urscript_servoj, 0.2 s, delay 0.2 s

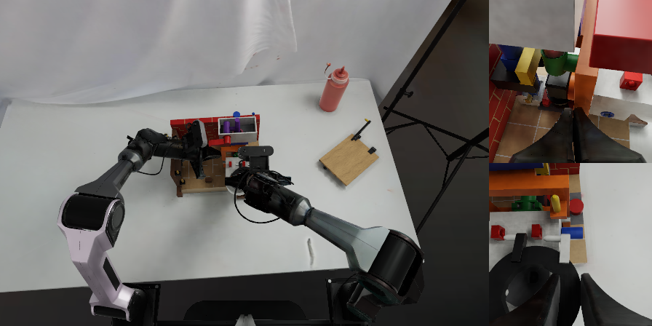R joints 55 98 -73 -29 54 68, 307 -45 181, 51 0 -86, -2 -100 -1, 16. L joints -9 115 -75 -65 54 110, 401 70 135, 16 -75 -64, -98 -19 -2, 0. Camera -7 -10 940, 42 0 -91, -3 -100 -1
servoj([0.9530, 1.7034, -1.2747, -0.5134, 0.9493, 1.1822]) # right
rq_move(213) # right
servoj([-0.1599, 2.0101, -1.3068, -1.1267, 0.9426, 1.9163]) # left
rq_move(255) # left

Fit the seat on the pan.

servoj([0.9403, 1.7096, -1.2780, -0.5124, 0.9281, 1.1663]) # right
rq_move(255) # right
servoj([-0.1599, 2.0101, -1.3063, -1.1276, 0.9425, 1.9163]) # left
